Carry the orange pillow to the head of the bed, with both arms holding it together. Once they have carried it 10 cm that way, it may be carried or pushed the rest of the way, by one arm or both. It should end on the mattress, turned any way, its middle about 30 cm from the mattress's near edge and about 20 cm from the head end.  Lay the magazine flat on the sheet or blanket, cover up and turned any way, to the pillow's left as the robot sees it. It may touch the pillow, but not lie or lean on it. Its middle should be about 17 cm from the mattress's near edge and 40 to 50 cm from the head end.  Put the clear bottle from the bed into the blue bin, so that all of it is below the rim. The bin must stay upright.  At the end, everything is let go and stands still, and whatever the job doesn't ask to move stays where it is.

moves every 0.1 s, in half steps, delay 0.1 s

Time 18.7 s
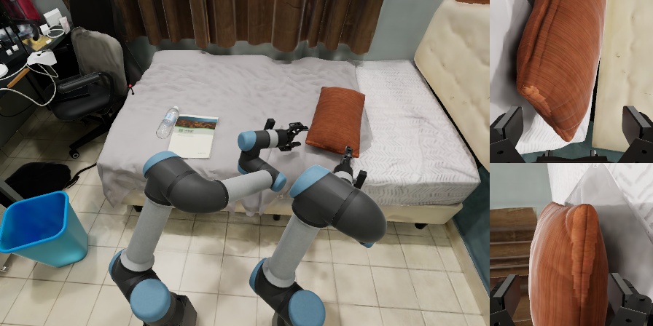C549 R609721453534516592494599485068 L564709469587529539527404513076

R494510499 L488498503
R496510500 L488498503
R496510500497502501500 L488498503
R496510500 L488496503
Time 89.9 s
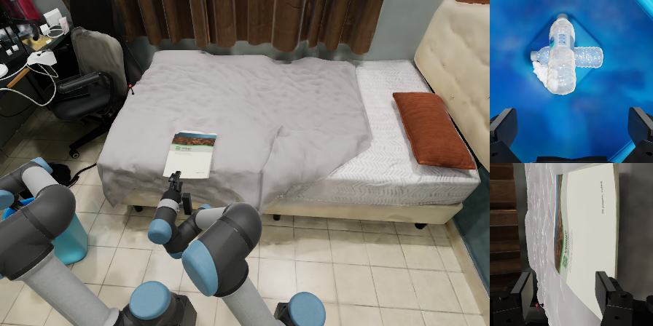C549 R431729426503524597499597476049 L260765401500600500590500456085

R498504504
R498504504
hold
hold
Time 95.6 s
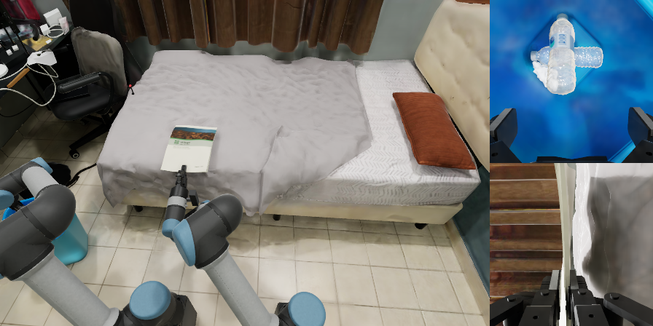C549 R432735446503494600501600506005 L260765401500600500590500456085

R501482498
R502486496
R502488496
R501492498
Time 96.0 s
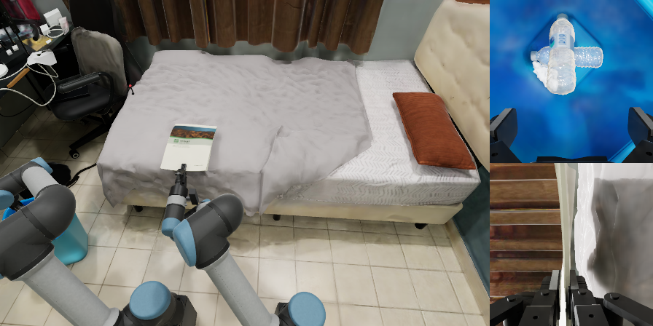C549 R432733445503494600501600506005 L260765401500600500590500456085

R501496498
hold
hold
hold
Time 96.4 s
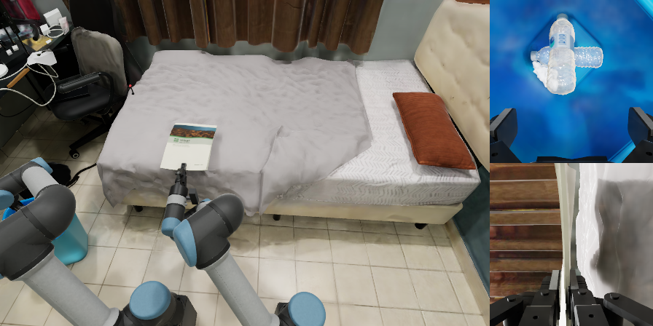C549 R432732445503493600500600507005 L260765401500600500590500456085

hold
R514494508
R557474529500502500494
R620444555500504500494
R697410577500506500494
R676420566
R732402564500506500494
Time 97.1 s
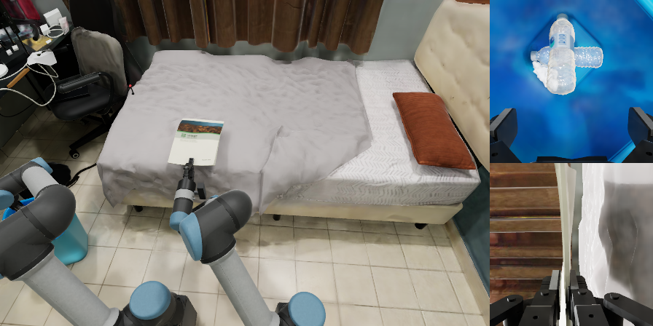C549 R444727451504493600500600507005 L260765401500600500590500456085

R779392544500508500494
R733412529500506500494
R772404505498508499494
R703432493
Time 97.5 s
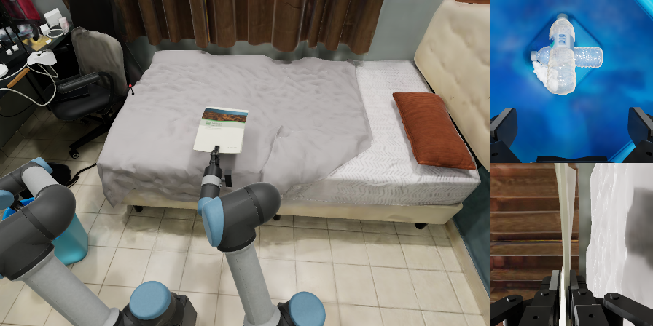C549 R473715457507493600501600507005 L260765401500600500590500456085

R734426467498506499494
R749428436498508499494
R700444439500506500494
R701450416499506502494
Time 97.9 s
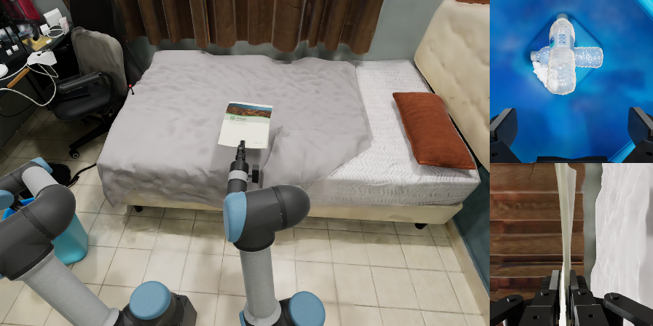C549 R501706455510494599501600506005 L260765401500600500590500456085

R680460403499506502494
R659468398497506501494
R623478411
R581486437
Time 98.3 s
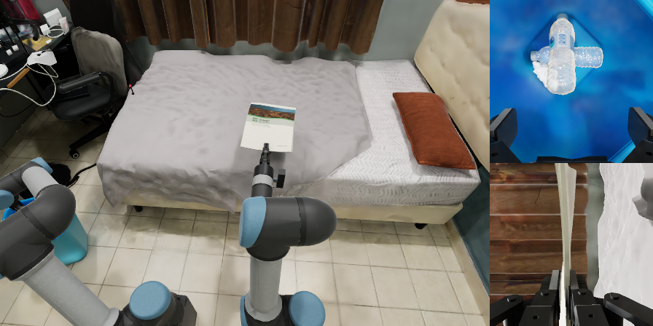C549 R523700444512494599501600505005 L260765401500600500590500456085

R547494461
R524498480
R510500491
R506500496
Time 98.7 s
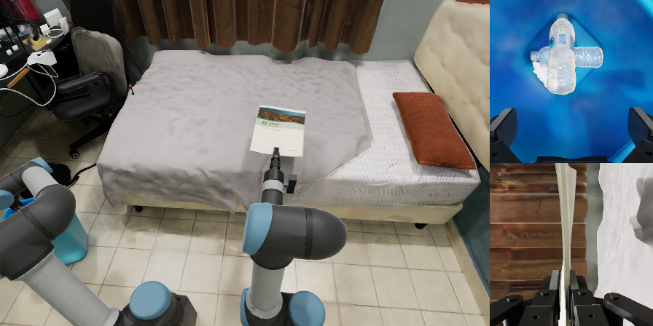C549 R531699438513495599501600505005 L260765401500600500590500456085

hold
hold
hold
R507502509
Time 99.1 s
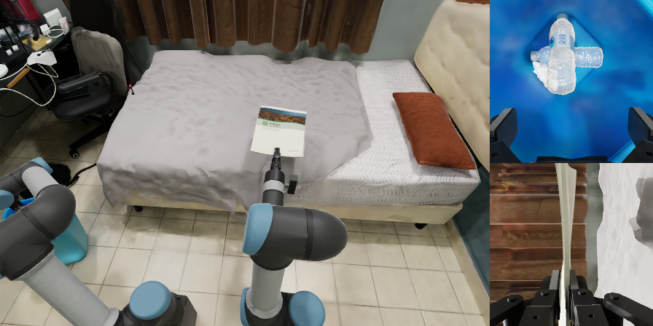C549 R531699437513495599501600505005 L260765401500600500590500456085

R527504533
R561506567
R608512604502498501494
R664520637
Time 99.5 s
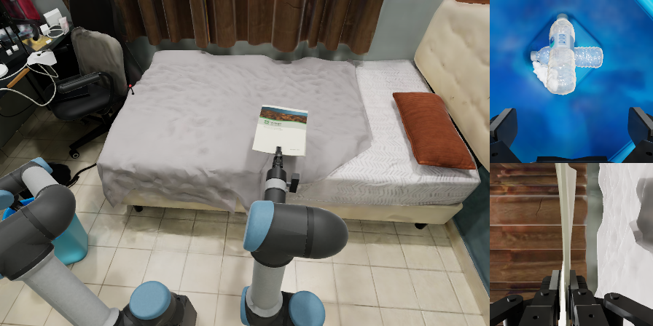C549 R534699441513495599501600505005 L260765401500600500590500456085

R722530653502496501494
R689528622
R734538614
R779550599500496500494
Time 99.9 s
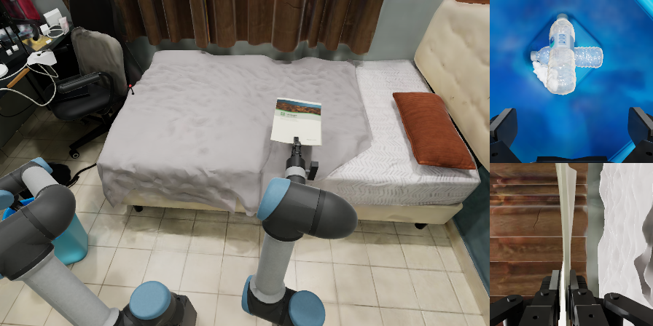C549 R555702457512494599500600506005 L260765401500600500590500456085

R732542572
R779554553
R711544531
R755556508498496499494
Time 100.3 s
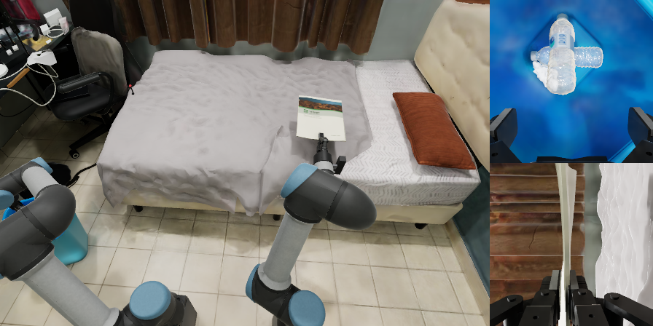C549 R585707467511494599500600506005 L260765401500600500590500456085

R695546500
R740560476
R770570447497496501494
R722560449
